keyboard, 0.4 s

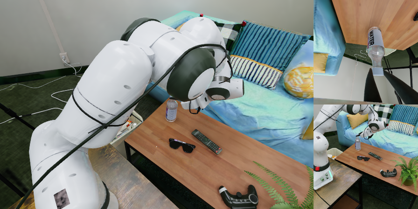R 90 619 685, -77 50 39, -46 0 -89, 31. Camera 808, 1 71 71, 100 -1 0

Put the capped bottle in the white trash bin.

> d1 r20 w1 x7
